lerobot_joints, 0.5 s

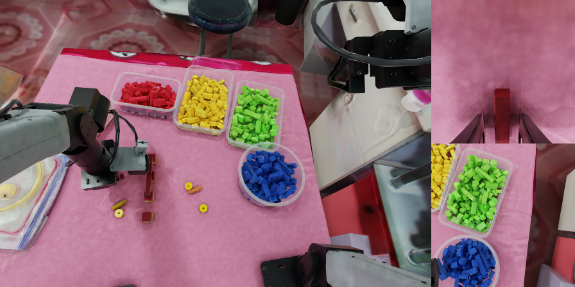R joints -12 77 99 -83 -5 -10, 280 -277 313, 48 -1 -88, -1 -100 0, 98. L joints -9 97 53 -46 0 76, 268 188 17, 0 0 -100, -100 -8 0, 27. Camera 66 12 560, 43 -15 -89, -14 -99 9
{"right_j1.pos": -12.4, "right_j2.pos": 77.5, "right_j3.pos": 98.8, "right_j4.pos": -83.0, "right_j5.pos": -5.3, "right_j6.pos": -10.2, "right_grip.pos": 100, "left_j1.pos": -9.3, "left_j2.pos": 97.2, "left_j3.pos": 53.4, "left_j4.pos": -46.2, "left_j5.pos": -0.1, "left_j6.pos": 76.1, "left_grip.pos": 28}

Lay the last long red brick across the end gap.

{"right_j1.pos": -12.4, "right_j2.pos": 77.5, "right_j3.pos": 98.8, "right_j4.pos": -83.0, "right_j5.pos": -5.3, "right_j6.pos": -10.2, "right_grip.pos": 100, "left_j1.pos": -9.3, "left_j2.pos": 97.2, "left_j3.pos": 53.6, "left_j4.pos": -46.3, "left_j5.pos": -0.2, "left_j6.pos": 76.1, "left_grip.pos": 3}
